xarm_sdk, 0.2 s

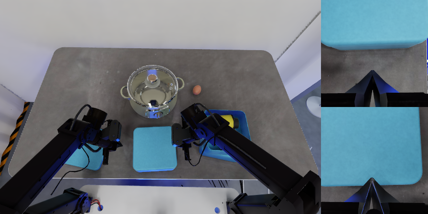R 240 -57 111, -2 45 -89, 100 5 0, 0. L 220 173 97, 2 -44 -90, -100 -6 0, 0. Camera 50 11 795, 46 0 -89, 3 -100 2
right.set_servo_cartesian([240.5, -56.9, 110.9, -179.9, -26.9, 92.5])
right.set_gripper_position(0)
left.set_servo_cartesian([220.4, 173.2, 97.4, 179.8, -26.1, -86.4])
left.set_gripper_position(0)

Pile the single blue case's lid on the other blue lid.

right.set_servo_cartesian([236.5, -68.2, 110.8, -179.5, -27.5, 94.0])
left.set_servo_cartesian([220.2, 157.5, 107.1, 180.1, -28.0, -85.5])
